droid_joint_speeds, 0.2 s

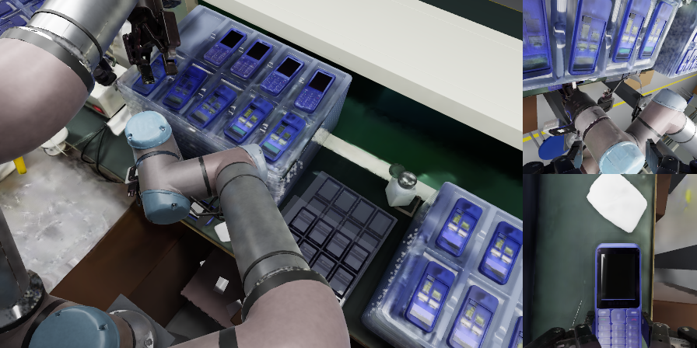R joints 142 -50 83 -123 -90 -42, 333 368 13, 0 0 -100, -100 -6 0, 52. L joints 109 -62 61 -40 -114 211, 435 434 321, -53 -61 -59, 20 -77 61, 72. Camera 149 2 834, 38 27 -88, 56 -83 0

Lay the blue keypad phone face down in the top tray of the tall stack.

[0.00, -0.01, -0.03, 0.07, 0.01, 0.00, 0.87, 0.00, 0.00, 0.00, 0.00, 0.00, 0.00, 0.18]
